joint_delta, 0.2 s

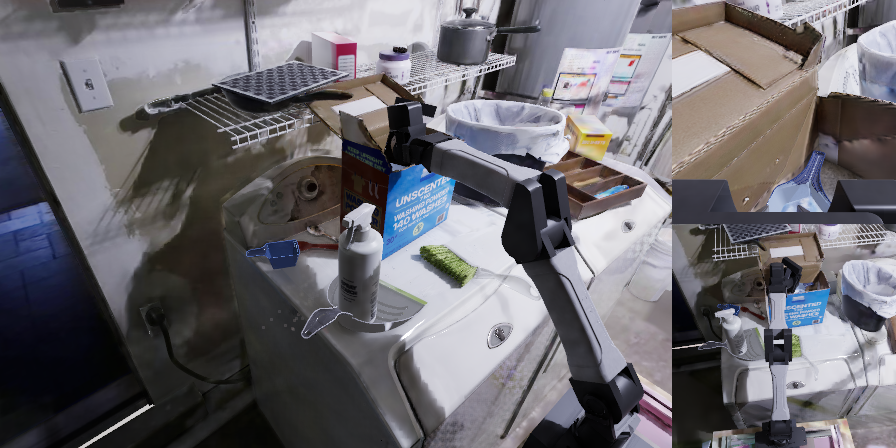R joints -5 135 133 -18 37 23, 638 -142 198, 70 -66 -26, -71 -68 -18, 24. Camera 17 535 610, 65 -50 -57, -61 -79 1

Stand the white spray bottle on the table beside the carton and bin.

R501495487512502496501
